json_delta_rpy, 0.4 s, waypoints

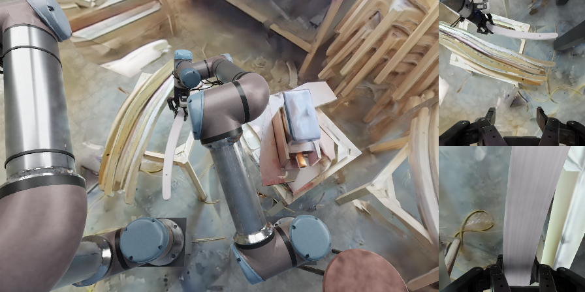R 578 209 -5, -46 15 -88, -30 -96 -1, 44. L 412 522 463, 6 8 -100, -100 -2 -6, 67. Camera -34 14 1018, 41 1 -91, -1 -100 -1

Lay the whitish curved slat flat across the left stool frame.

{"right": {"position": {"x": 19.2, "y": -5.3, "z": 48.4}, "rotation": {"roll": 0.1, "pitch": 0.4, "yaw": -0.1}, "grip": 0.78}, "left": {"position": {"x": 0.0, "y": -0.6, "z": 0.3}, "rotation": {"roll": -0.4, "pitch": 0.5, "yaw": -0.2}}}
